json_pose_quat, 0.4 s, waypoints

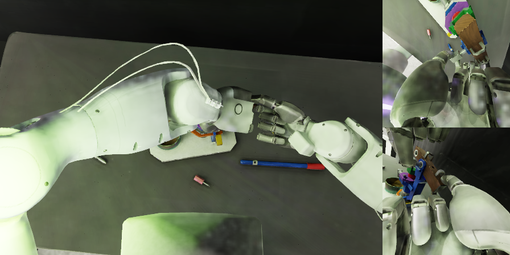R 488 -132 198, 35 91 21, 4 -24 97, 25, tips -50 -74 198, -48 -108 198, -29 -73 101, -9 -77 96, 10 -85 87. L 428 -81 212, 20 1 -98, 17 -99 2, 14, tips -41 85 192, -42 107 192, -23 80 98, -2 81 92, 15 86 84. Camera 175 2 1053, 28 0 -96, 0 -100 0
{"right": {"position": [0.488, -0.132, 0.198], "rotation": [0.093, 0.153, 0.607, 0.774], "gripper": 0.025, "thumb": [-0.050, -0.074, 0.198], "index": [-0.048, -0.108, 0.198], "middle": [-0.029, -0.073, 0.101], "ring": [-0.009, -0.077, 0.096], "little": [0.010, -0.085, 0.087]}, "left": {"position": [0.428, -0.081, 0.212], "rotation": [0.004, 0.992, 0.084, 0.099], "gripper": 0.014, "thumb": [-0.041, 0.085, 0.192], "index": [-0.042, 0.107, 0.192], "middle": [-0.023, 0.080, 0.098], "ring": [-0.002, 0.081, 0.092], "little": [0.015, 0.086, 0.084]}}

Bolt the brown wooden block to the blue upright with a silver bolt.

{"right": {"rotation": [0.092, 0.154, 0.607, 0.774], "gripper": 0.000}, "left": {"position": [0.432, -0.081, 0.212], "rotation": [0.005, 0.992, 0.083, 0.099], "gripper": 0.000}}
